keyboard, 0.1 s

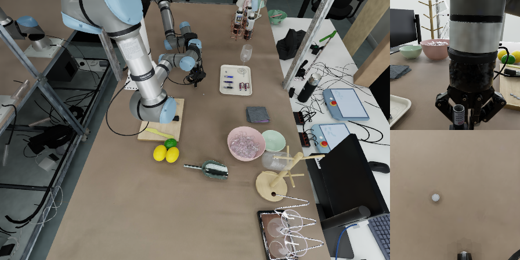R 6 984 1056, 0 100 -1, -96 0 -27, 7. L 6 887 1156, 24 35 -91, -97 0 -26, 12. Camera 1011, 0 82 57, 100 0 0

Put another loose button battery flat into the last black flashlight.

R> r20 w5 x7 L> x12
